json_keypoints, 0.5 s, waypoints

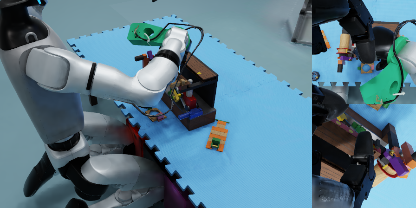R 314 -36 184, -30 1 -95, 43 89 -13, 31, tips 6 66 126, 2 106 119, -42 46 51. L 287 -7 398, -62 -40 -67, -76 50 41, 51, tips -8 -57 130, -9 -116 125, -46 -48 60. Camera -94 -681 655, 41 67 -62, 85 -53 0
{"right": {"points": [349.3, -36.6, 298.7, 302.6, -58.8, 187.4, 324.7, -12.8, 180.9], "thumb": [5.5, 65.9, 126.2], "index": [2.5, 106.2, 119.2], "middle": [-42.2, 45.9, 51.0]}, "left": {"points": [362.0, 40.8, 478.1, 260.1, 10.8, 412.0, 314.2, -25.1, 383.1], "thumb": [-7.8, -56.9, 130.3], "index": [-9.1, -116.3, 125.3], "middle": [-46.1, -47.8, 60.0]}}

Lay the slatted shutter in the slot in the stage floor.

{"right": {"points": [381.9, -121.7, 305.4, 340.3, -78.0, 197.6, 386.7, -44.1, 209.3], "thumb": [5.6, 66.5, 126.1], "index": [2.6, 105.6, 119.1], "middle": [-42.2, 45.9, 50.9]}, "left": {"points": [361.9, 40.8, 478.2, 257.6, 12.4, 413.4, 316.5, -26.6, 381.9], "thumb": [-7.7, -57.0, 130.3], "index": [-9.0, -115.9, 125.3]}}
